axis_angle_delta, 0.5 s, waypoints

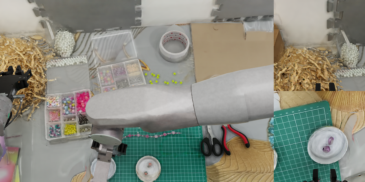R 298 130 50, -2 10 -99, 27 96 9, 20. L 506 353 162, 87 -1 -50, -1 -100 -1, 13. Camera 114 73 859, 40 -4 -92, -10 -100 0

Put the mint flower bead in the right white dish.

right position: 6.1 -3.0 -1.8; rotation: -0.18 -0.09 0.98 25.7; gripper: 2.0
left position: 0.0 0.0 0.0; gripper: 1.4
